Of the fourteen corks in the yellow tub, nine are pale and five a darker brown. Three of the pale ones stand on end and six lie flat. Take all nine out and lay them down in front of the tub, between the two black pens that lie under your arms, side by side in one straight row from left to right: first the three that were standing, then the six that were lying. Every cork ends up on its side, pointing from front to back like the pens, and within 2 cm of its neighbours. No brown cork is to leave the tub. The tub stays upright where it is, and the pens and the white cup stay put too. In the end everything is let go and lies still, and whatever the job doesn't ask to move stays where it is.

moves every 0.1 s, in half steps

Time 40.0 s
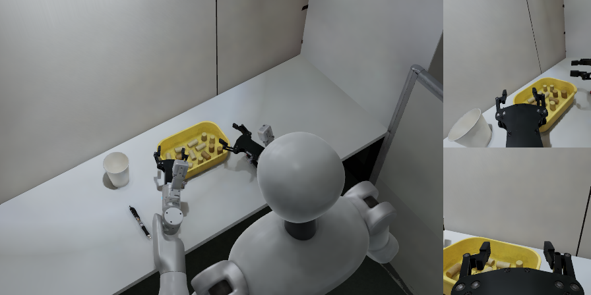C554 R501886548420495560440503420071e613896455 L454883528495494600597524506072e464893383

L498502500494504501476
L496506497488506500476
L491504494476512500484
L487508492467518503500
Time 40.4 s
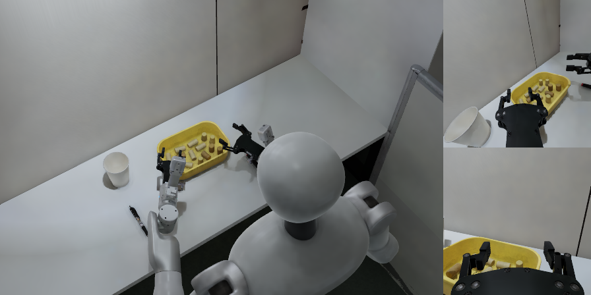C554 R501886548420495560440503420071e613896455 L454886528502508600597523496049e460890383

L479500491465520504500
L479504491461520504500
L479500493461520504500
L481504493461520504500
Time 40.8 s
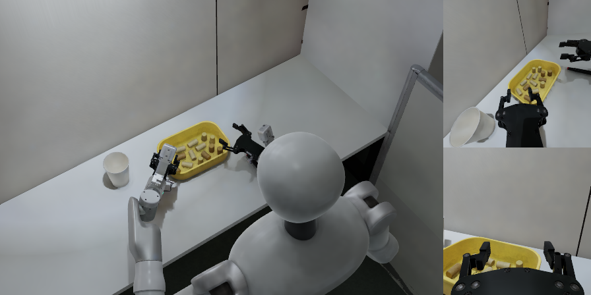C554 R501886548420495560440503420071e613896455 L452888526515533593595521477049e449883386

L481506493461520504500
L481506493459520504500
L479504495459520504500
L479504495461520504500
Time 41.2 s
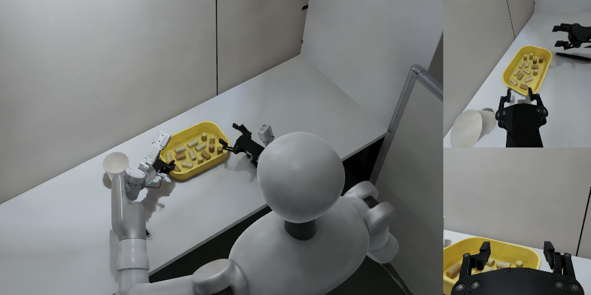C554 R501886548420495560440503420071e613896455 L449891523529559575590511457049e438870396

L479504495463518502500
L481504495467516503500
L488502498477512502500
L494500501486506502500
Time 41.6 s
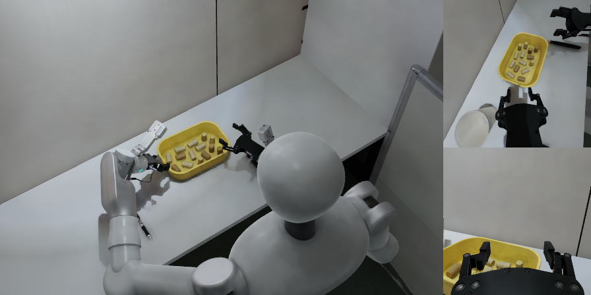C554 R501886548420495560440503420071e613896455 L446893522536576555584501445049e434857407

L498500500494504501500
hold
hold
hold
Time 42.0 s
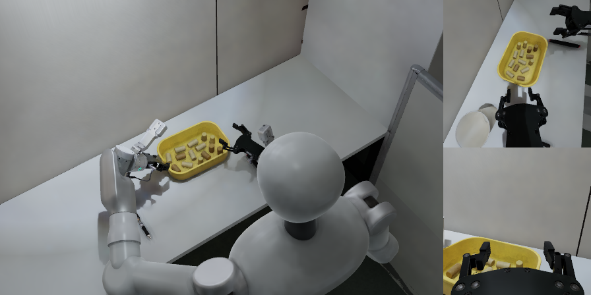C554 R501886548420495560440503420071e613896455 L446893522536576553583500444049e434855409

hold
R494504497495500495460
R490506496490502488460
R479504491481502477469
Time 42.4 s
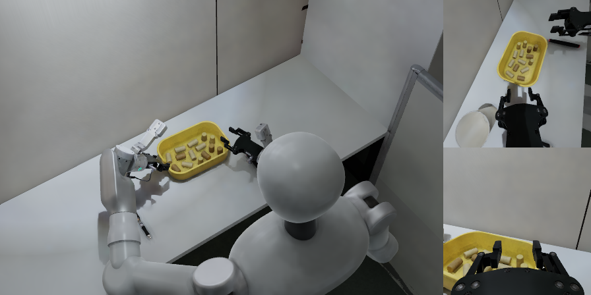C554 R500888548421505561439503421037e611896456 L446893522536577553583500444049e434855409

R470508487475502470488
R464502484471502467500
R464504484469504465500
R464500486473502467500
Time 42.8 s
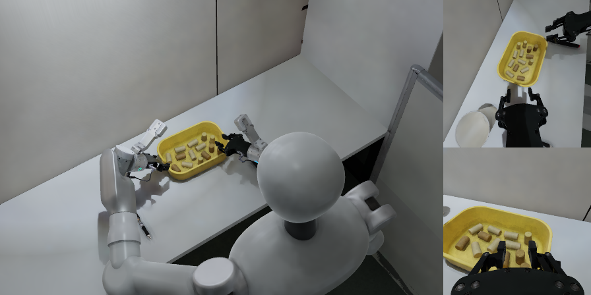C554 R494892545429539558437501422030e601896463 L446893522536577553583500444049e434855409

R464500486474502472500
R471502491479502476500
R473500492483502481500
R479504495485502481500
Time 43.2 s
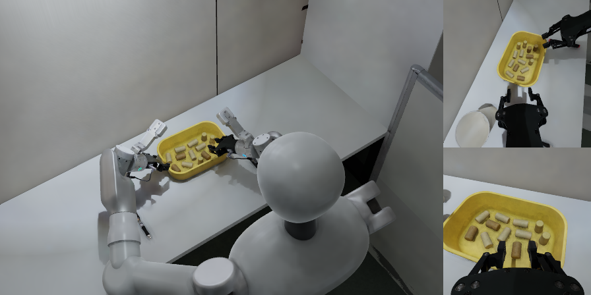C554 R489894542438560551436498423030e588892472 L446893522536577553583500444049e434855409

R484502497487500480500e513440607
R488506500487502478500e501438595
R486508500486502475500e481438580
R484506499484502475500
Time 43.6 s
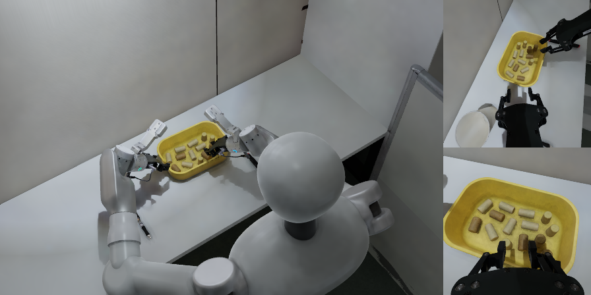C554 R486896541448574543435499424030e587881489 L446893522536577553583500444049e434855409

R484504499484502475500
R477508494480502474500e444438548
R475510494478502470500
R476510496478504470500
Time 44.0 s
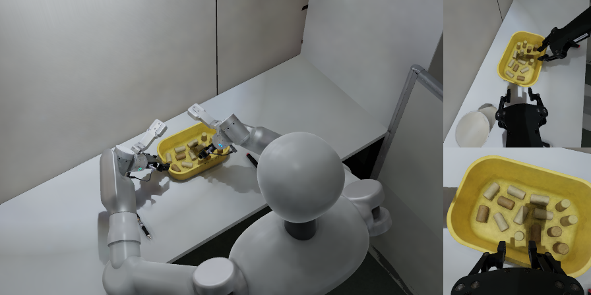C554 R481899537461587530435497424030e578869499 L446893522536577553583500444049e434855409

R488506510485504469500
R494504513491504478500
R495502507496502489500
R499502504e492472509
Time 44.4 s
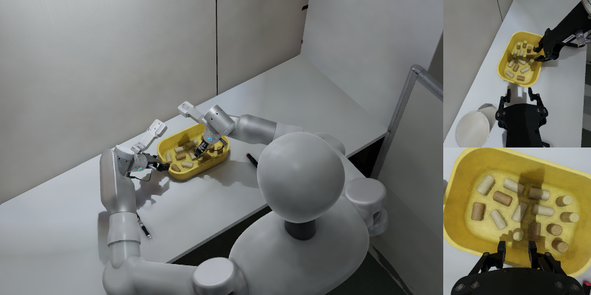C554 R479901538476594522433500426030e571851506 L446893522536577553583500444049e434855409

Re501480508
R503498505
hold
hold
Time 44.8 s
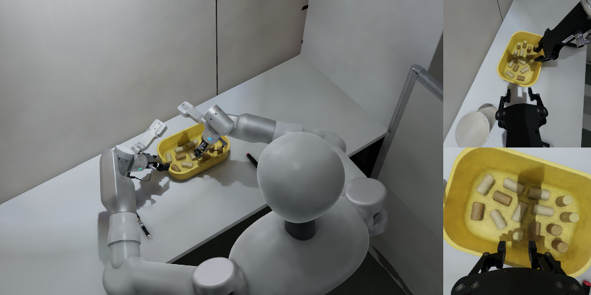C554 R479901538476595522433501426030e571849507 L446893522536577553583500444049e434855409

hold
R497512506
R494524513498500498500
R494544511e492492501
R495556507e498492502
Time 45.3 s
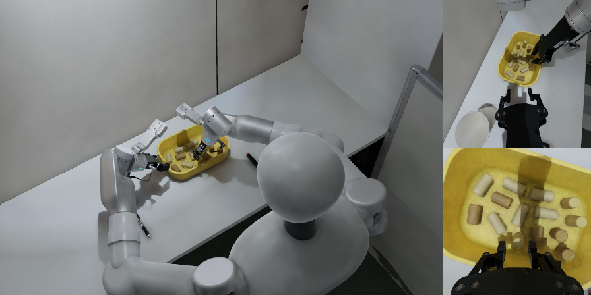C554 R478907540476595521433500426030e569849506 L446893522536577553583500444049e434855409

R503548509
R505536505
R502524500
R500514498e503478509
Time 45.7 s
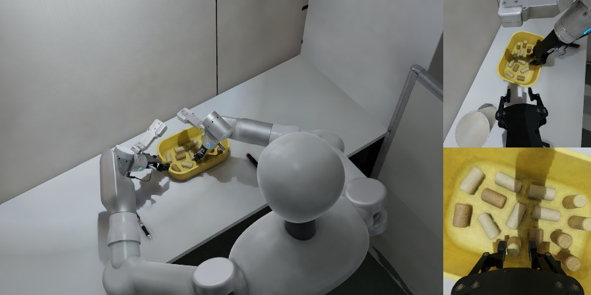C554 R478913540477595521433500426030e570849506 L446893522536577553583500444049e434855409

R498506498500498500483e502470511
R505498509504498499483
R503500505502500500488
hold
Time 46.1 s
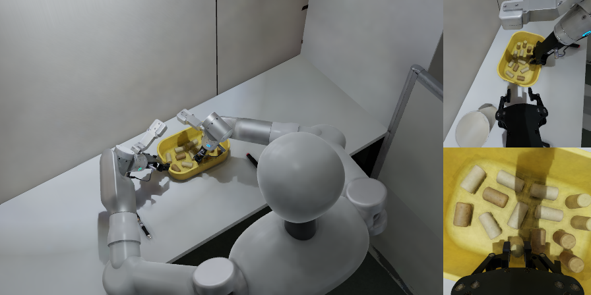C554 R478913540477595522433501426018e570846507 L446893522536577553583500444049e434855409

R500492500
R500482500
R498452502507500507506
R498428502512500514500e537468520
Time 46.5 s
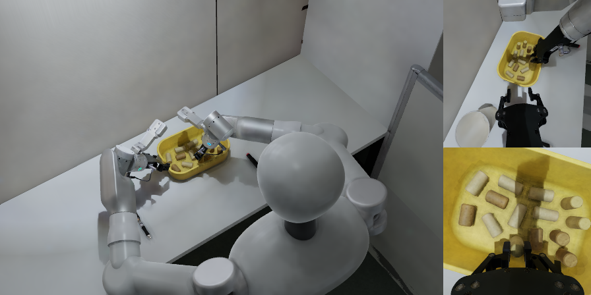C554 R478908540474593524433501426018e573845508 L446893522536577553583500444049e434855409

R491422482520500526500e559480522
R485430465529498531500
R480456436531496533500
R476470423529498535500
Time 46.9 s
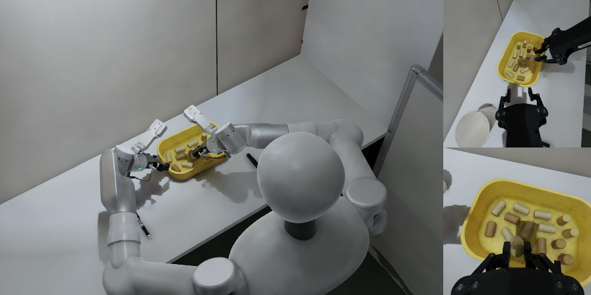C554 R475895536457580541432501427018e583844511 L446893522536577553583500444049e434855409

R476490411527496535500
R476500411529496533500
R478512411527498531500
R476516409527498533500
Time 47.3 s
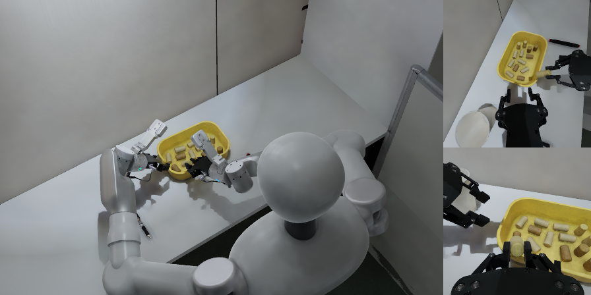C554 R469891519437551559432501427018e584856507 L446893522536577553583500444049e434855409

R478534411524502528500
R481548416519508521500
R484566435509524509500
R489580454500538502500
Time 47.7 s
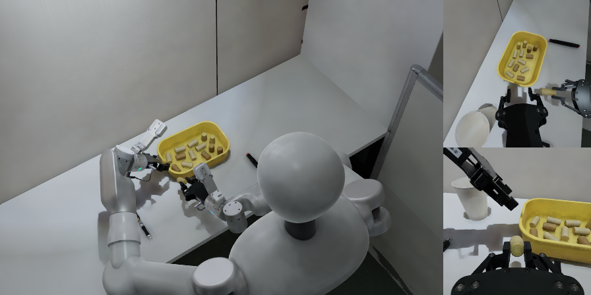C554 R464898506439532572424501435018e576871495 L446893522536577553583500444049e434855409

R497578471496534499500
R514596486488532496500e489592367
R509556497494516497500e496542426
R501530494496504499500
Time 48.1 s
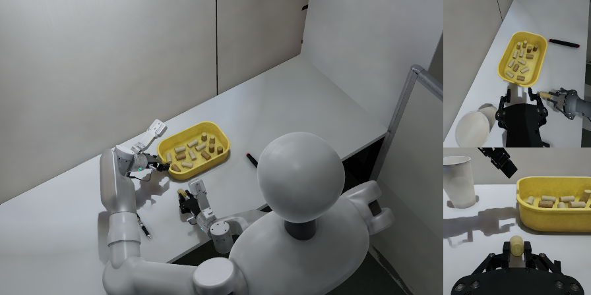C554 R465911503452536580414500448018e573890472 L446893522536577553583500444049e434855409

R502510502
hold
hold
hold
R500510488
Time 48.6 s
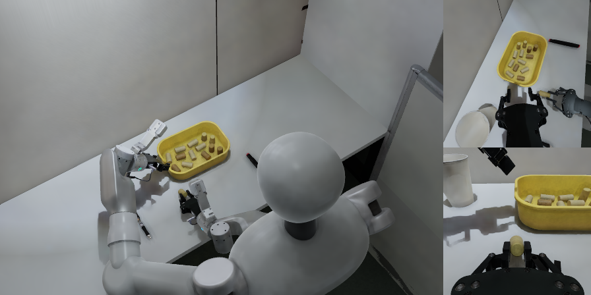C554 R465912503452535580414500449018e574890471 L446893522536577553583500444049e434855409

R502522478500496500500
R504524474
R509518479e519522460
R510518485e520524453
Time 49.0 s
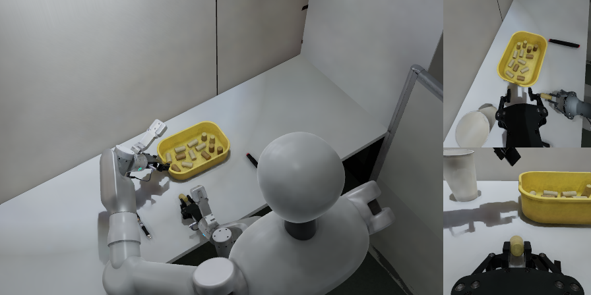C554 R466915499450534580415501447018e576892468 L446893522536577553583500444049e434855409

R513526484
R508518489496500499514
R505516493498500500508
R503508496e508510475
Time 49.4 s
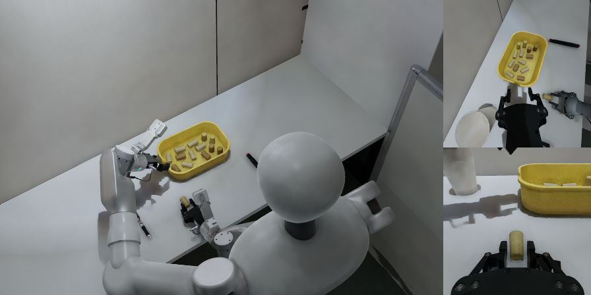C554 R467918497451535579415499447026e577894464 L446893522536577553583500444049e434855409

R500504498e506508477
R505496495
R505482495
R508452487500488500500
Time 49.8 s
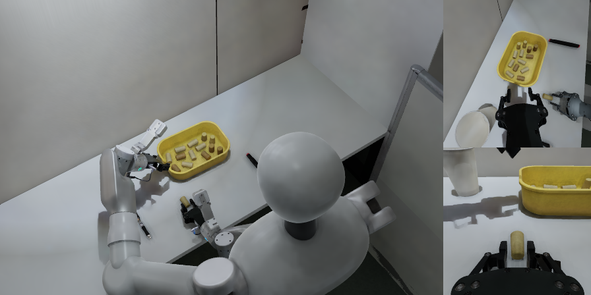C554 R467915496449536578416500446026e580895462 L446893522536577553583500444049e434855409

R513430484498476500500e550508502
R516414501500462502506e575502524
R521416518498456502506
R526430555502454500500
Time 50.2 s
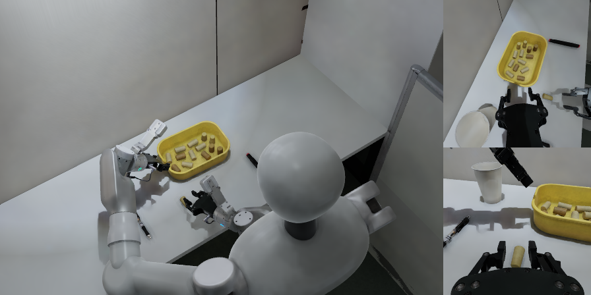C554 R470901496429537560435499424031e593893470 L446893522536577553583500444049e434855409

R520434574504454503500
R525458595496472487500
R521470599488486474500
R512476599483494467500
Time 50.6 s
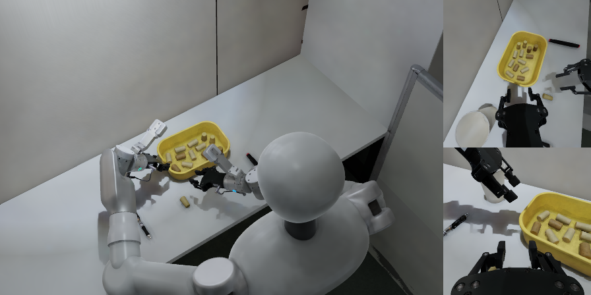C554 R474896512425551541452499412031e600883486 L446893522536577553583500444049e434855409

R513484605480502462500
R510484601480504462500
R508484601480502462500
R509488597480502462500e447382589
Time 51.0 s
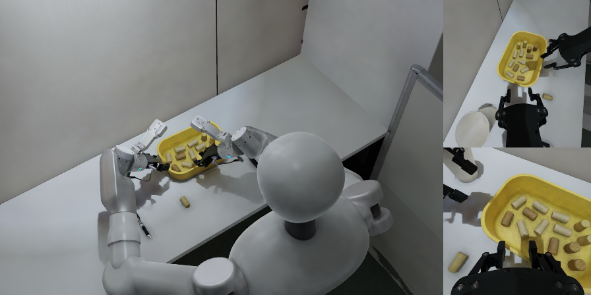C554 R477896530443577528452497412031e586871497 L446893522536577553583500444049e434855409

R511486597482502463500e463334601
R520488602488502462500
R517490594488502464500
R517496596490514472500
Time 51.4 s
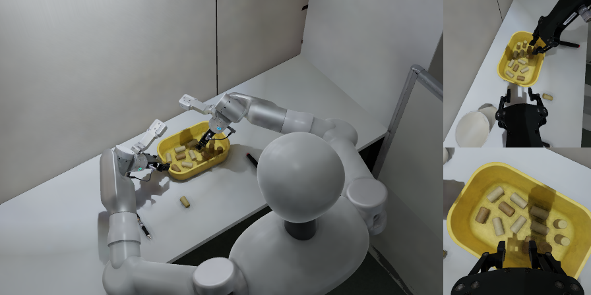C554 R478896544462591517452496412031e578842511 L446893522536577553583500444049e434855409

R519494606496526477500
R518510592498534488500e432440481
R515510585503538494500
R513520555502530498500
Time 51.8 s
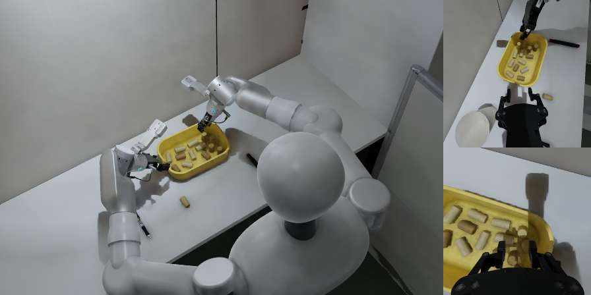C554 R482897564476594522432500427031e564829508 L446893522536577553583500444049e434855409

R504522523500518500500
R501516504500508500500
R500504500
hold
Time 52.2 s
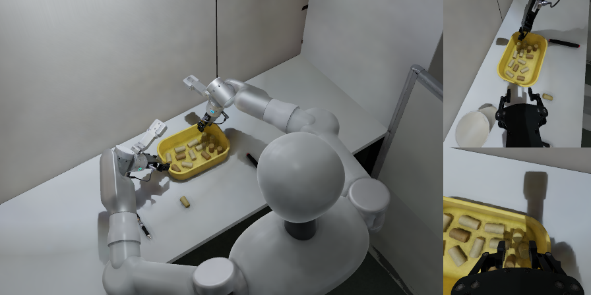C554 R482899565477594524428500431031e563830507 L446893522536577553583500444049e434855409

Re496492499
Re494492497
R503498505
hold
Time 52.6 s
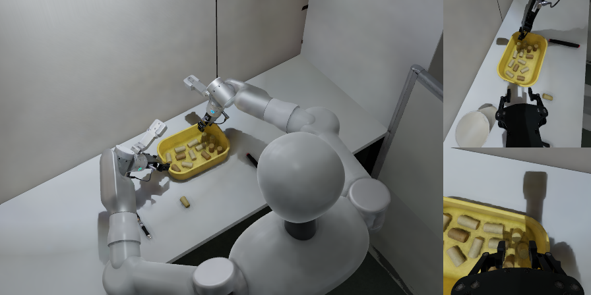C554 R482900566477594524428500431031e563830507 L446893522536577553583500444049e434855409

hold
hold
hold
hold
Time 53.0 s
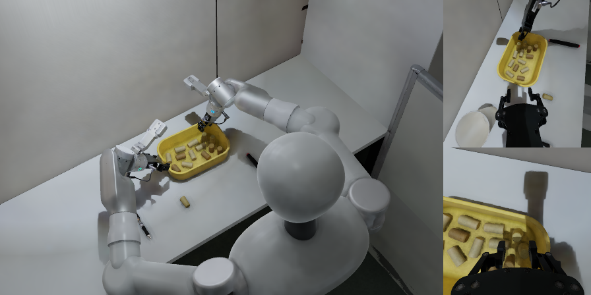C554 R482900565477594524428500431031e562830507 L446893522536577553583500444048e434855409

hold
R495514503
R493526507
R493550503
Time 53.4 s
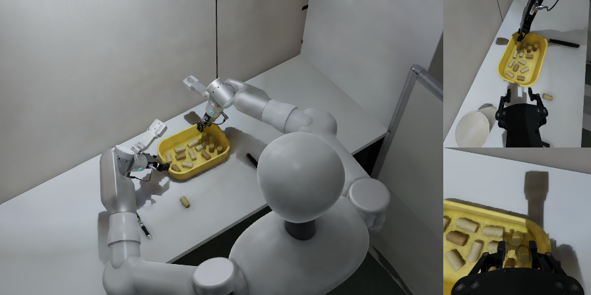C554 R481903567476594524428499431031e560831506 L446893522536577553583500444048e434855409

R496566501
R500558498
R502542498
R502524500
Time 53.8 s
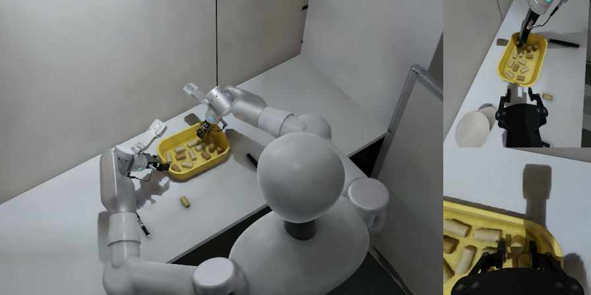C554 R481912567477594524428499431031e557835504 L446893522536577553583500444048e434855409

R500516498
R500508498500500498482
R500508498498500498482
R500506498498498500487
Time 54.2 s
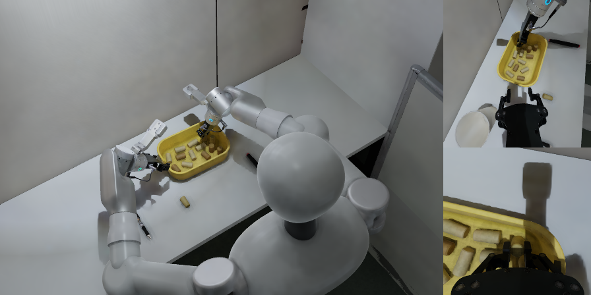C554 R480913567477594523428499431017e556835503 L446893522536577553583500444048e434855409

R502506498e500494500
R503496496
R504486499
R502456500507504505506
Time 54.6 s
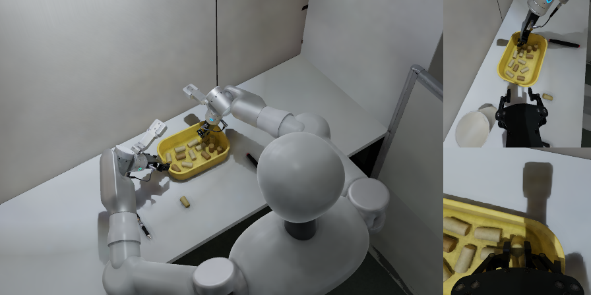C554 R481912566477595523428499430017e556834503 L446893522536577553583500444048e434855409

R498430502516506515500
R494422487522506526500
R492430472525508530500
R494444450527508531500
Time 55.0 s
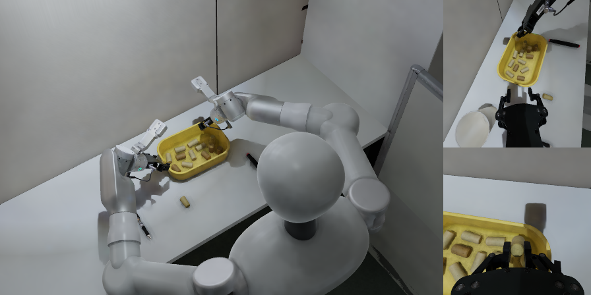C554 R480896565463583543423498437017e579831512 L446893522536577553583500444048e434855409

R492452436531508533500
R490468423531508533500
R493480420529510533500
R492492414529510533500
